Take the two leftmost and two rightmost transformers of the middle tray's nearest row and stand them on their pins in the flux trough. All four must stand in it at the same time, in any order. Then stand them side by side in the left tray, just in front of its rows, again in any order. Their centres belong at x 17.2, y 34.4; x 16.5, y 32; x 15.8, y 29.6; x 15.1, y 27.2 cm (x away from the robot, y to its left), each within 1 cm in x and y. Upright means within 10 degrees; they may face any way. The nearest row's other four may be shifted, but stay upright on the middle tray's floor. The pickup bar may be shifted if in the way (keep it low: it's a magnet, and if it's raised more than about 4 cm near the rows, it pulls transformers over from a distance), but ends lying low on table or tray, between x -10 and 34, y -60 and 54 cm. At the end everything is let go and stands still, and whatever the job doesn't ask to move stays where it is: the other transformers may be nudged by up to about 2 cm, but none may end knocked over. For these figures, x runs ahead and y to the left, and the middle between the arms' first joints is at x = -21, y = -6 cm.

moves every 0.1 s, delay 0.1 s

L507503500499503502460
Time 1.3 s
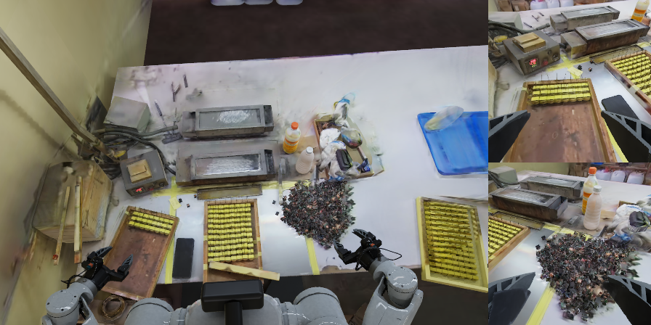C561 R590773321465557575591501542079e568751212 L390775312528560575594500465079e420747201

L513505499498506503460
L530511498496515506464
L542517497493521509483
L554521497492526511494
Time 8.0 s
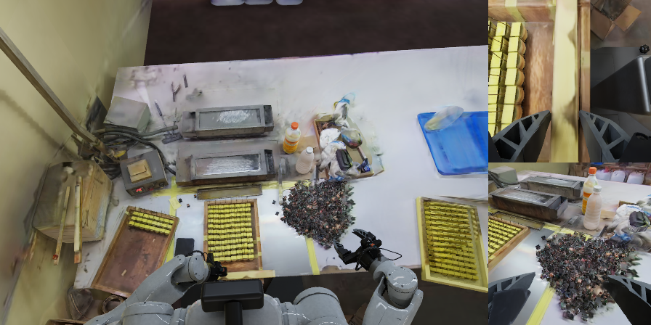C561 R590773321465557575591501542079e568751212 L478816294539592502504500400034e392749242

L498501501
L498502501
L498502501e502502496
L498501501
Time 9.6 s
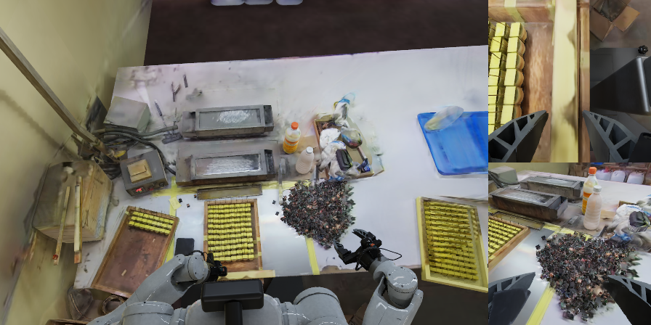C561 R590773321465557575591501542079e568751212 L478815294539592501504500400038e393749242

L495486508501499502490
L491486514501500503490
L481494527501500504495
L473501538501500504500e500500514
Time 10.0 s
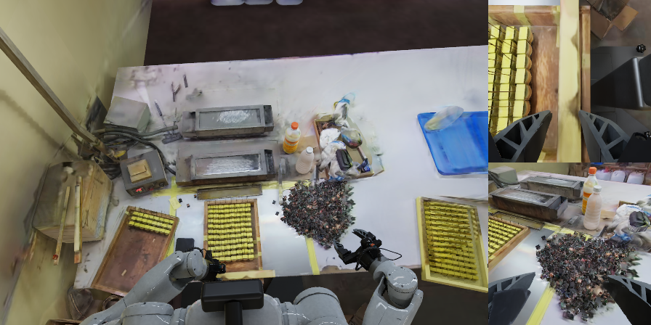C561 R590773321465557575591501542079e568751212 L476810296537593500503499400029e392748245

L474509536501499504500e502502511
L480513529501498503500
L488514516
L494513509
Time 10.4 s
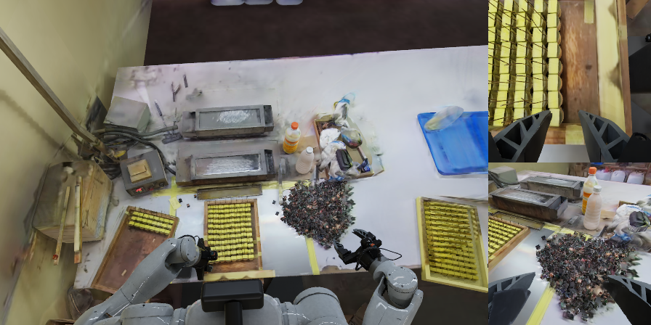C561 R590773321465557575591501542079e568751212 L467814308533594501503500400029e392749249

L498509504
L498507502
L498505501
L499503500
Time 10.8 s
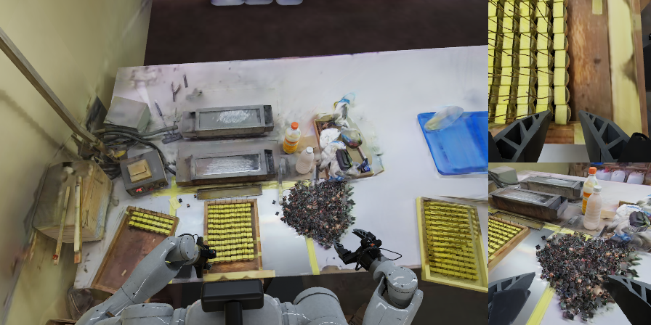C561 R590773321465557575591501542079e568751212 L466817310533594501504500400029e392749249

L499502500
hold
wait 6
L501504495500501501500
L502507491
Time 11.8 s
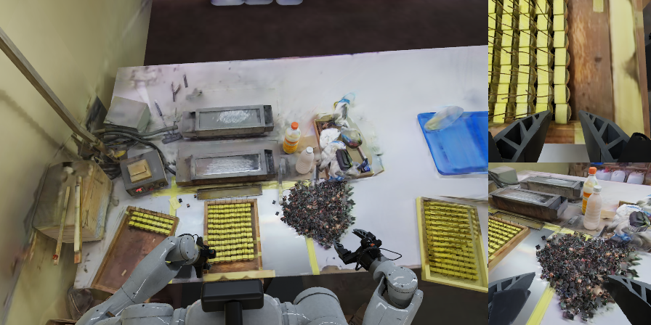C561 R590773321465557575591501542079e568751212 L466818309532595501503500400029e392749249

L501508491
L499508494
L499505489
L498503481
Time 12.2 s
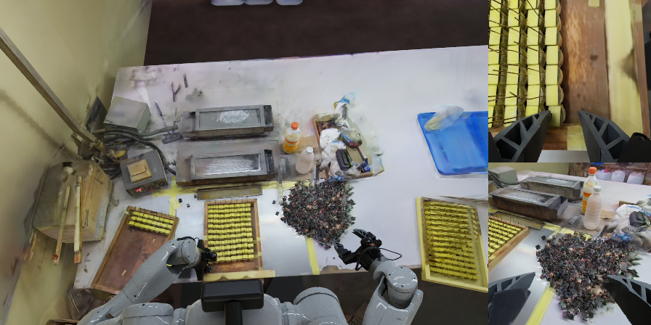C561 R590773321465557575591501542079e568751212 L466820307532595501503501400029e392749247

L500495487
L500491494
L500492505
L500494515
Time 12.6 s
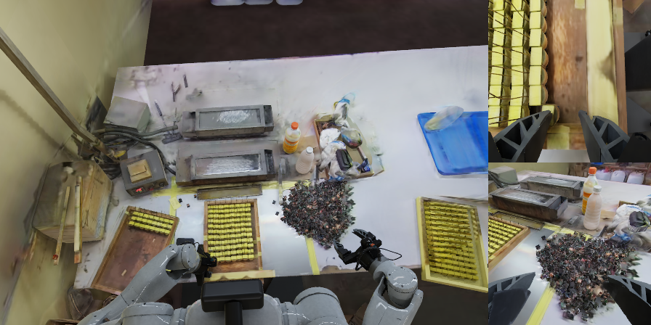C561 R590773321465557575591501542079e568751212 L466819303532595500503499400029e391748245

L500497513
L500499506
hold
hold
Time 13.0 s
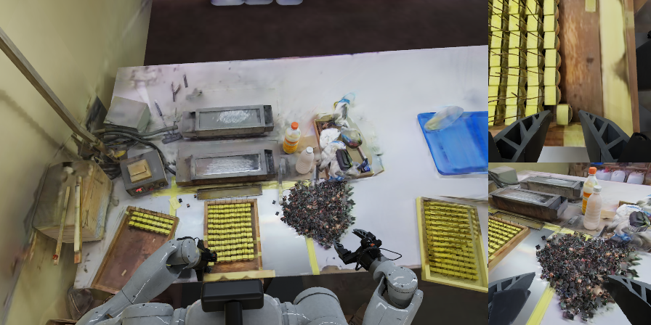C561 R590773321465557575591501542079e568751212 L466818307532595501503500400029e392749248

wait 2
L501505501
L501510501
L501512500
L500513500
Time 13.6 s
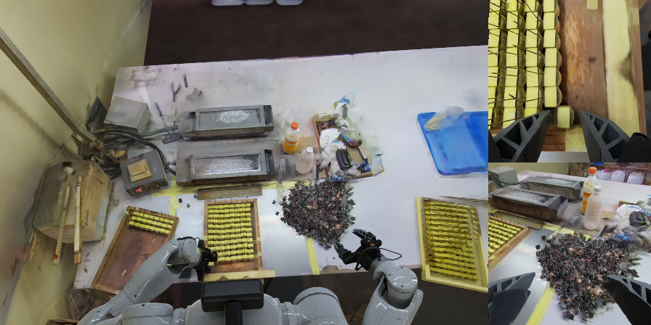C561 R590773321465557575591501542079e568751212 L467820307532595501503500400029e393750248

L500508498500499500480
L499502498500499500480
L500499499500500500490
L499499500500500500490
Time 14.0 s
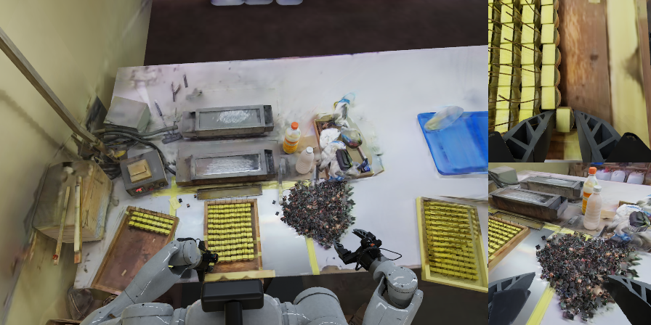C561 R590773321465557575591501542079e568751212 L467822307532595501503500400020e394750247

L499492500500500500490
L499485501
L499478503
L499475503
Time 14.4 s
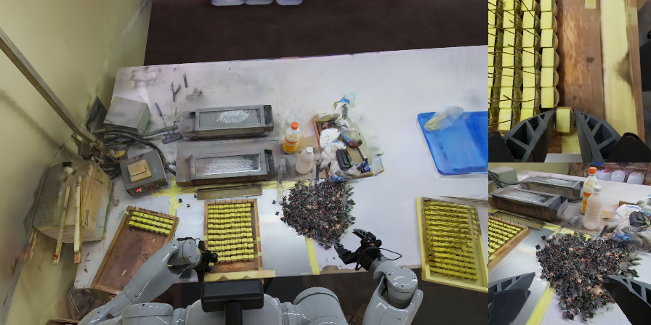C561 R590773321465557575591501542079e568751212 L467819306532595500503499400020e393750248

L500482503
L500489502
L499495501
L499497502
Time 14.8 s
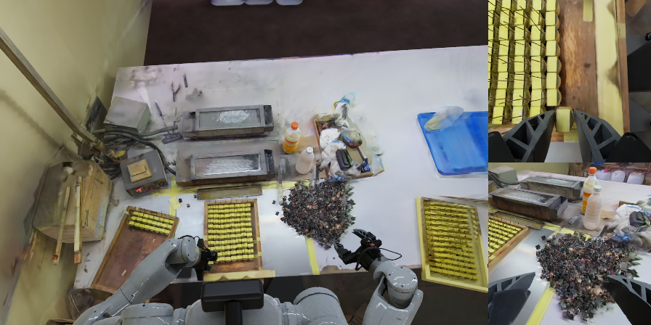C561 R590773321465557575591501542079e568751212 L467813307533595501503500400020e391748249

L499498501
L499499501
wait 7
L500492503500498500490
L499485506500497500490
L498482528501493500490
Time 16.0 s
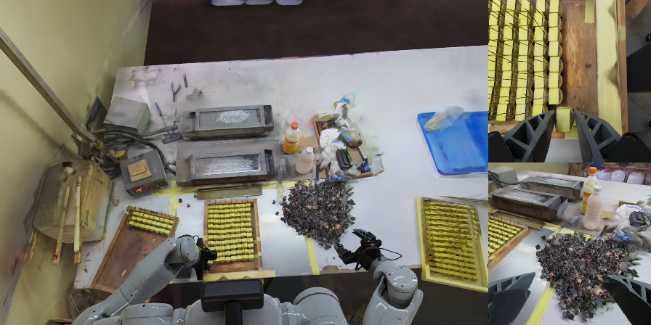C561 R590773321465557575591501542079e568751212 L467811307532595501505499400020e391748250

L497483547501488500490
L496490564501486500490
L496496571501487500490
L495499574501487500490e519502545
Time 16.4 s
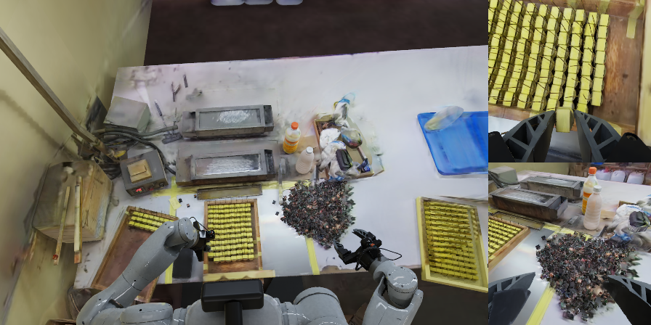C561 R590773321465557575591501542079e568751212 L464805327532595507521500402020e395750261

L495500573500487500490e520498545
L493500573500487501490
L495499572500487500490
L495501571500485500490
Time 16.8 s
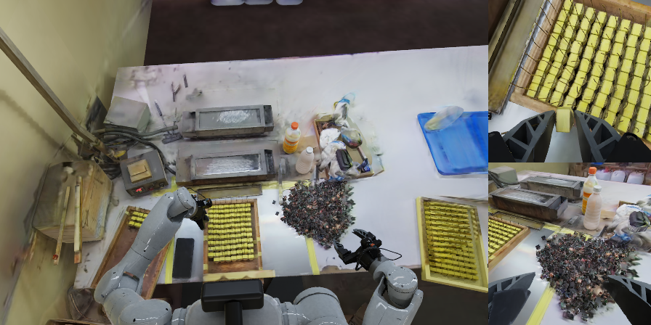C561 R590773321465557575591501542079e568751212 L461805360530594513542500409020e406750281

L495503569500483500490
L496509552500490500490
L497515537
L498516521
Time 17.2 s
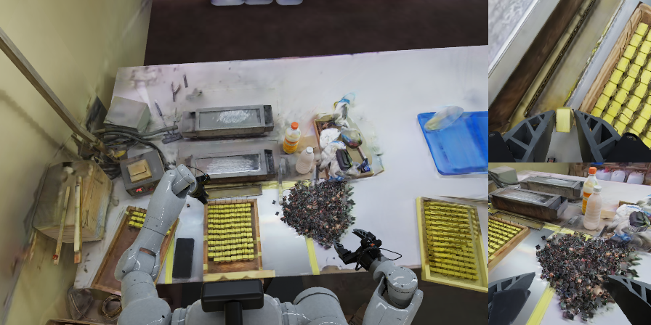C561 R590773321465557575591501542079e568751212 L458808380528594518554500416020e416748293

L499512511
L500508505
L501505503
L501501502
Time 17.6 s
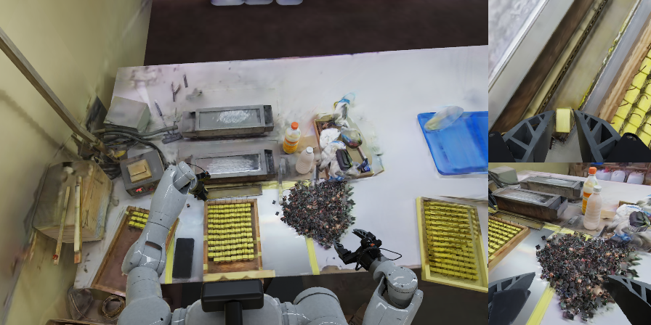C561 R590773321465557575591501542079e568751212 L457813385527595518555500416020e421746296

hold
hold
hold
L504509504
L506520506
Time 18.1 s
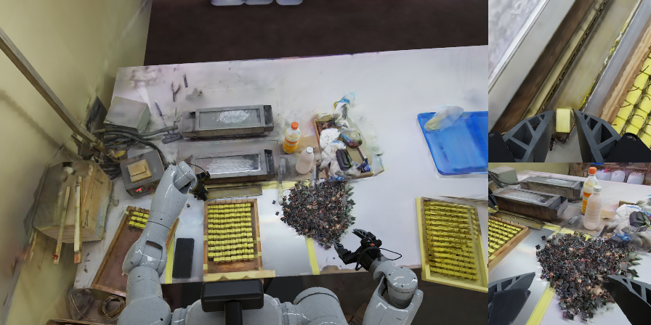C561 R590773321465557575591501542079e568751212 L458815386527594518554501416019e422746297

L505521503
L502516501
L501510501
L500507500
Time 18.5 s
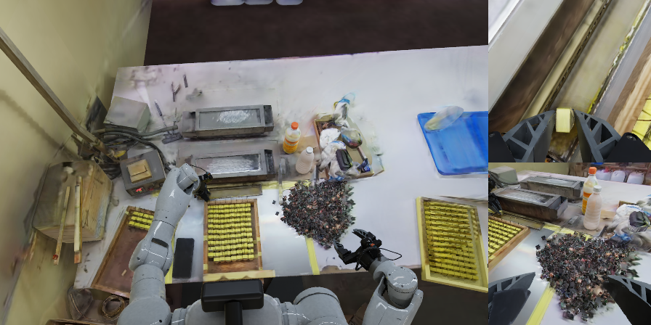C561 R590773321465557575591501542079e568751212 L459821387527595518554500416019e426747298

L500503500500500500514
L500501500500500500510
L501501500500500500506
hold
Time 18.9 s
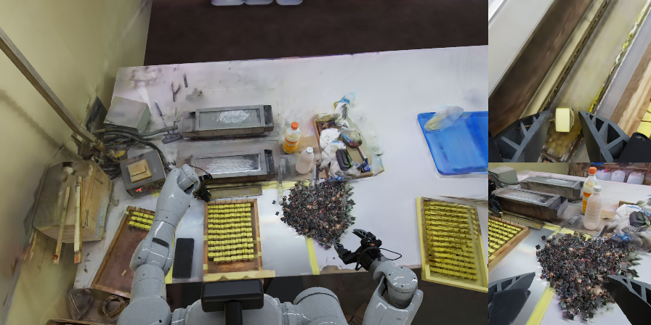C561 R590773321465557575591501542079e568751212 L459822387527595518554500416029e426747299

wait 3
L500494500
L500488500
L499479500500501500500
L500474498500503500500
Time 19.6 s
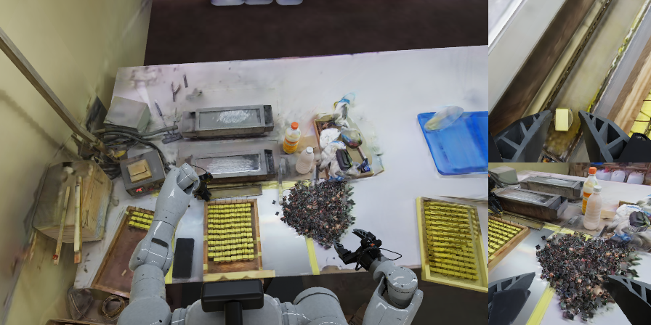C561 R590773321465557575591501542079e568751212 L459819386528594517555499416029e425746298

L501470487501506500500
L502469474501507500500
L505483454501511500500
L508494440501515499500
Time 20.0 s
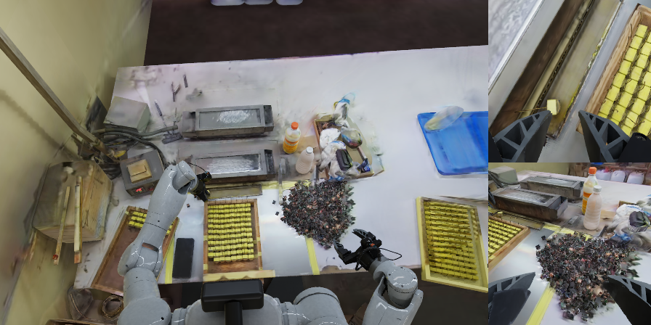C561 R590773321465557575591501542079e568751212 L461806377530594516545500411029e415747291

L509502431500515499500
L509502430500513499500
L509502429499512499500
L508502430500512499500
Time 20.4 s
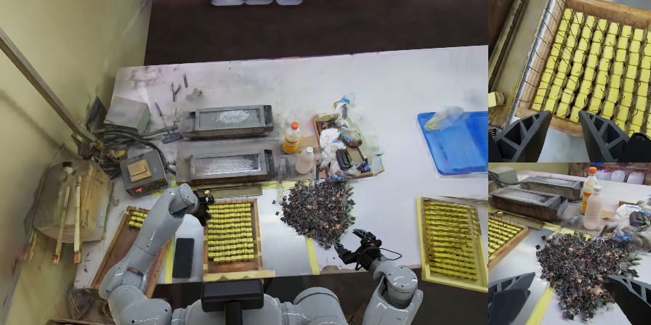C561 R590773321465557575591501542079e568751212 L465806350534593510527500404029e403751276

L508501431500512499500
L509501430499512499500e474492465
L508507436500511499500e478491468
L506515439500511500500
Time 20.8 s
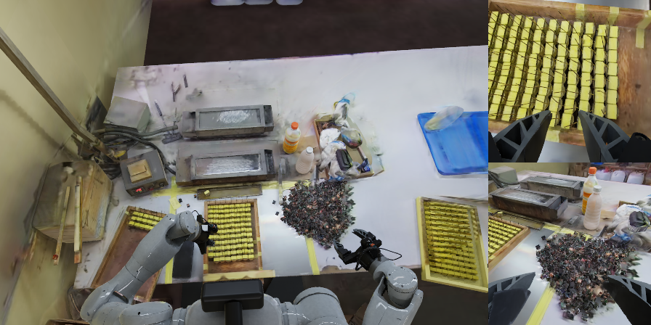C561 R590773321465557575591501542079e568751212 L469807324537593506512502401029e395750261

L505521454498507499500
L504523471498503500500
L501519484
L501514489
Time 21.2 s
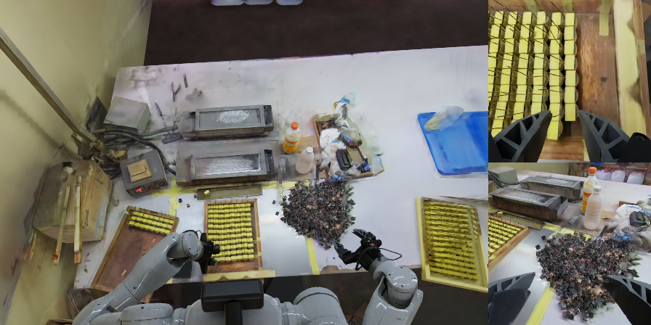C561 R590773321465557575591501542079e568751212 L471814312537593503506501400029e392749253

L500509494
L500507495e504504493
L500504497e504504494
L501501498
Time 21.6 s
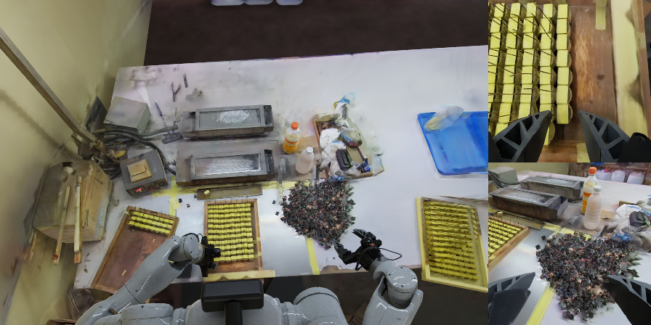C561 R590773321465557575591501542079e568751212 L472817311537593502505500400029e393750251

L500501499
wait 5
L500504495
L500507491
L499508492
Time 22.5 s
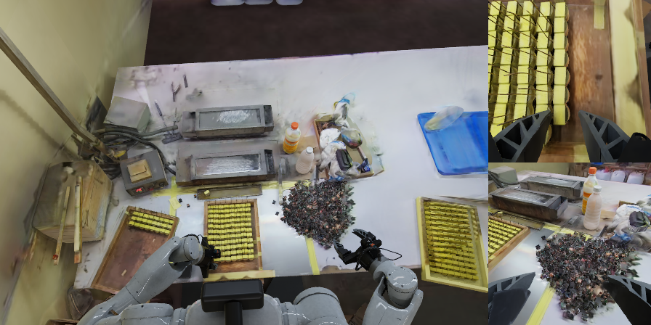C561 R590773321465557575591501542079e568751212 L472819309537593502505500400029e394751250

L498508495
L498505490
L498504481
L499499483e498499487
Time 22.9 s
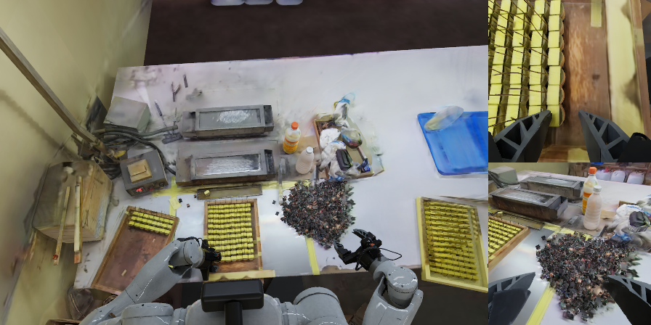C561 R590773321465557575591501542079e568751212 L472819306538592504505502400029e394751247

L499494490e500500493
L500493504
L501494515
L500497514
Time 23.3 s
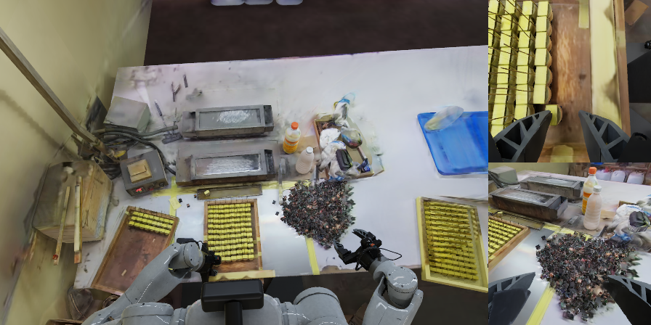C561 R590773321465557575591501542079e568751212 L472818306537593501505499400029e394751246

L500499506
hold
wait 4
L500505500500499500500
L500510500500498500500
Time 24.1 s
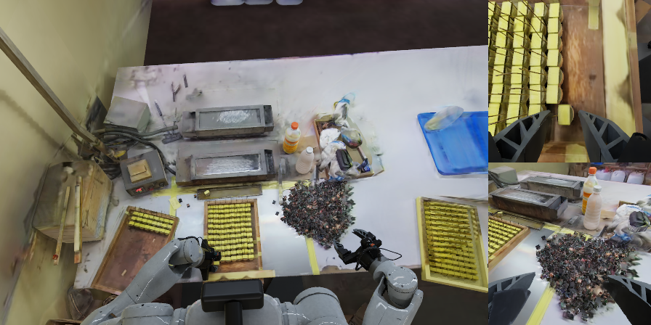C561 R590773321465557575591501542079e568751212 L472818308537593502506500400029e395751248

L500513499
L500513498
L499508498500500500480
L499503498500500500480
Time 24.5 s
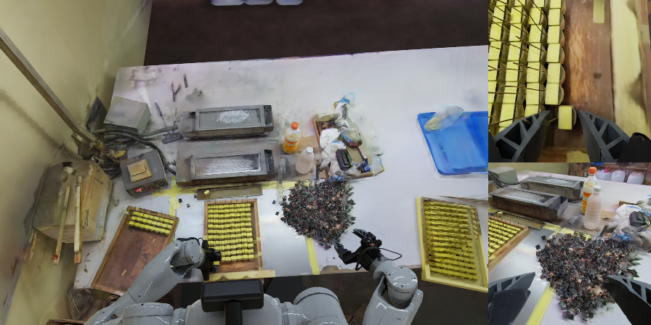C561 R590773321465557575591501542079e568751212 L472822308537593503507500400025e396752247

L499500500500500500490
L499500500500500500491
L499493500500499500490e502501496
L499486500e500500497
L501479500
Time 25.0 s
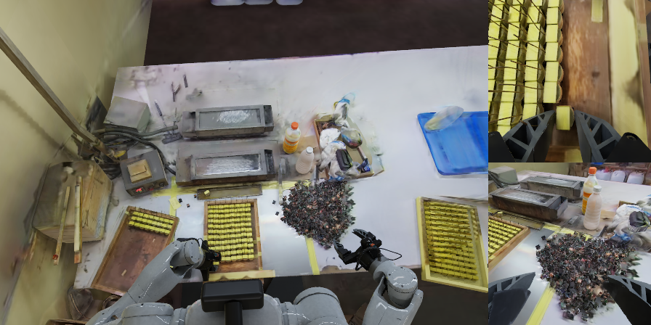C561 R590773321465557575591501542079e568751212 L472820308537593502507500400020e396752246

L499476500
L499481503
L499489503
L499495502
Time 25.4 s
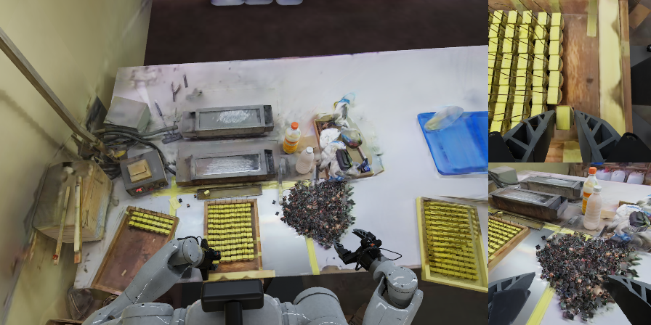C561 R590773321465557575591501542079e568751212 L472813307538593502507500400020e394751247

L499498502
L499499501
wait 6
L500492503
L500485506500498500490
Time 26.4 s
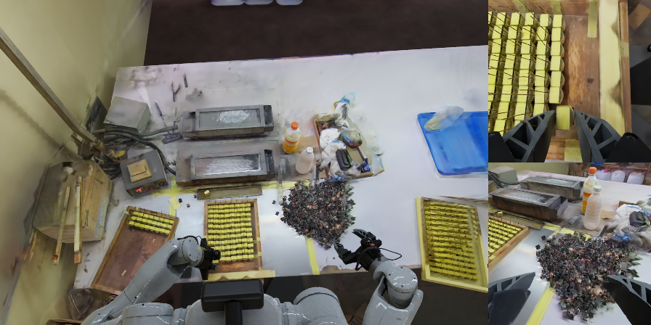C561 R590773321465557575591501542079e568751212 L472812307537593503507500400020e394751248

L500482529501493500490
L499483548501489500490
L499489565501487500490
L499496572501487500490
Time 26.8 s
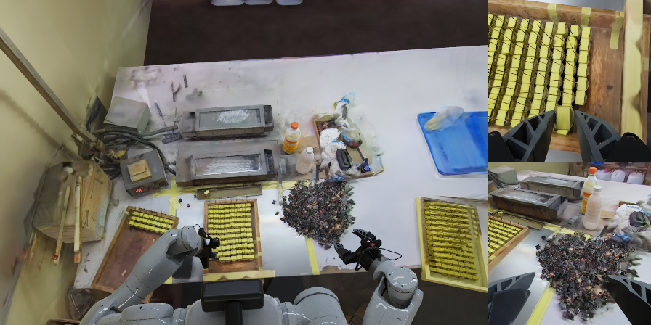C561 R590773321465557575591501542079e568751212 L471806320537593507519499402020e397752256

L498499574501488500490
L498499573500488500490
L498499574500488500490
L499499573500488500490
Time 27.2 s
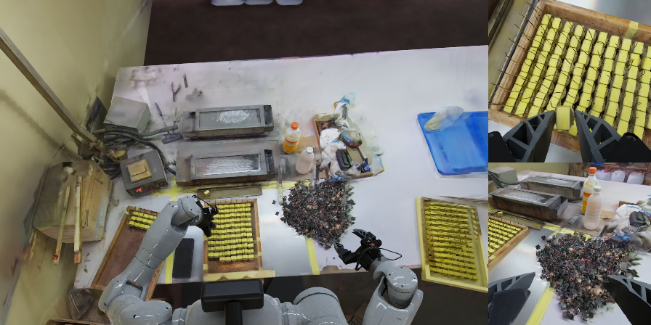C561 R590773321465557575591501542079e568751212 L469805354535593514539500408019e408754276

L499501572500486500490
L499502570500484500490e535487542
L499509553500491500490
L498515538
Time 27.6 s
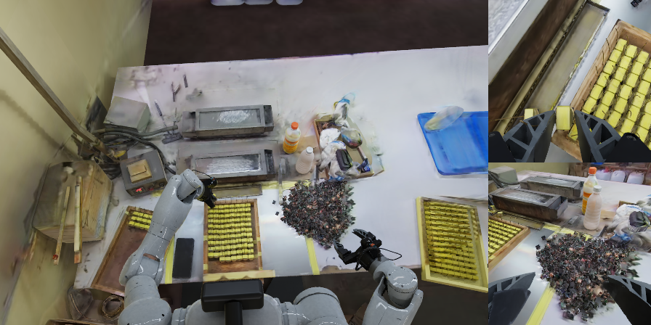C561 R590773321465557575591501542079e568751212 L467807380532592521554500416019e420751291

L499516521
L499511511
L500507505
L501504503
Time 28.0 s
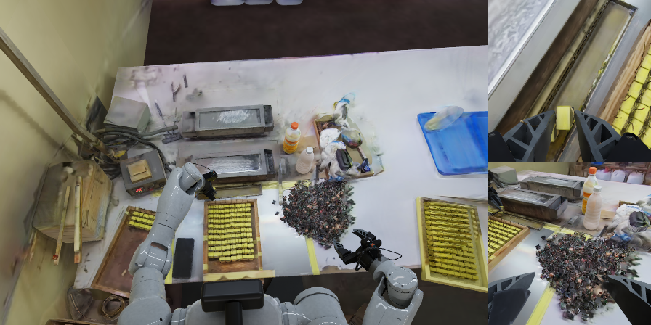C561 R590773321465557575591501542079e568751212 L466813386532593520554500416019e425749296

L501501502
L501499502
L501499502
L501499501
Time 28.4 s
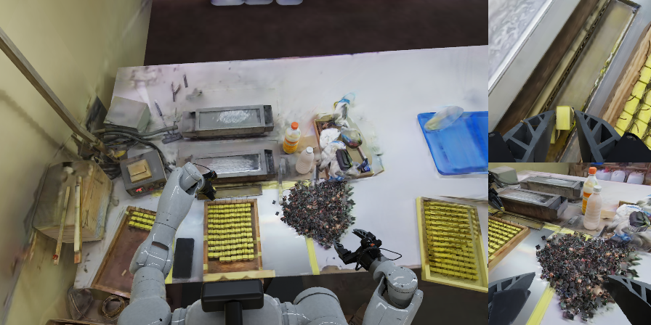C561 R590773321465557575591501542079e568751212 L466814386532593520554500416019e426748297

L501499501
L501499501
L501499501
L501499501
L501499501
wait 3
L502510501
L503521501
L502521499
L500517498
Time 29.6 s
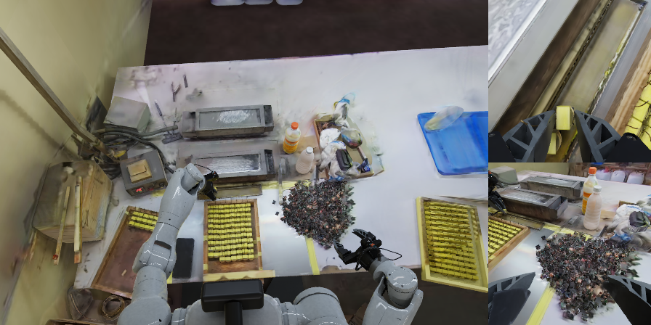C561 R590773321465557575591501542079e568751212 L467819387532592521554500416019e428749297

L500512498
L500509498
L500506498500499500514
L499503498499499500510
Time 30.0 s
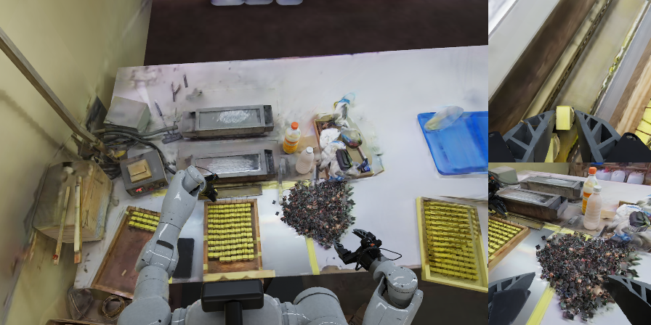C561 R590773321465557575591501542079e568751212 L467822387532592521554500416021e430749297

L500502498499500500506
hold
hold
hold
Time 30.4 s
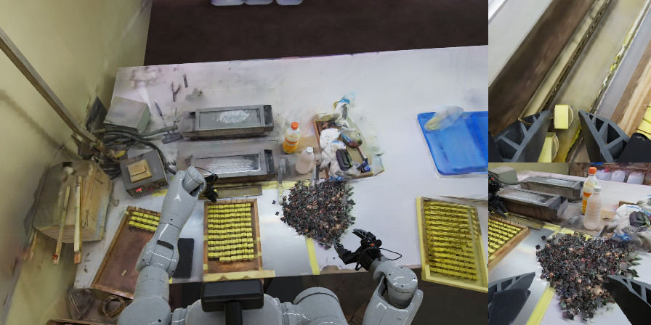C561 R590773321465557575591501542079e568751212 L467823387532593521555500416029e430749297

L500494499
L500487500
L500478499501502500500
L501472497501504500500
L507470484501506500500
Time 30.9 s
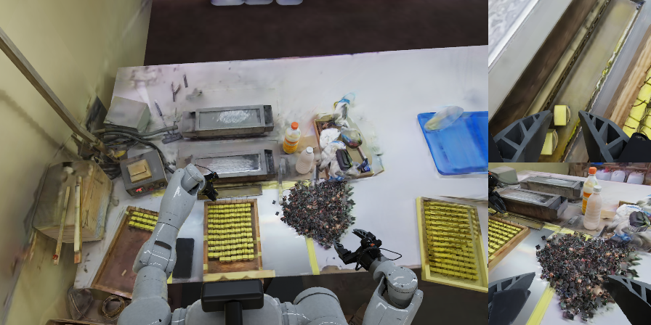C561 R590773321465557575591501542079e568751212 L468816386533592520553499415029e427749296

L513470472501508500500
L523484453501512499500
L528496441501514499500
L530503433499513499500
